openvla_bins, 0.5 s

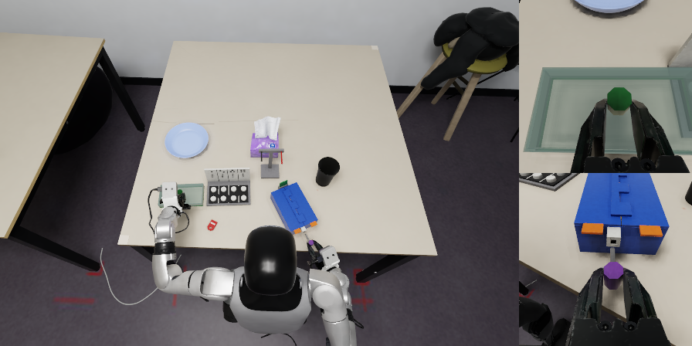R 184 251 1041, -39 -58 72, 91 -37 19, 16. L -296 80 1095, -2 -42 91, 100 -3 1, 20. Camera 1077, 1 -48 -87

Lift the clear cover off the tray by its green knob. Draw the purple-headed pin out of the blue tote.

128 128 128 129 129 128 0 119 128 148 127 128 128 0
